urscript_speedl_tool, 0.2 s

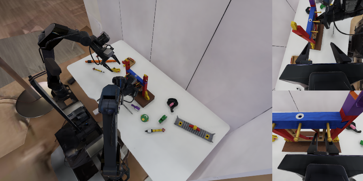R 16 775 572, 69 40 61, 66 0 -75, 25. L -137 678 656, 65 66 -37, -61 17 -77, 69. Camera 900, 0 82 57, 100 0 0

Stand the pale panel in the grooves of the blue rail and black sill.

speedl(in_tool([-0.003, 0.000, 0.003, 0.01, 0.07, 0.00]), a=5) # right
rq_move(255) # right
speedl(in_tool([0.000, 0.000, 0.000, 0.00, 0.00, 0.00]), a=5) # left
rq_move(70) # left
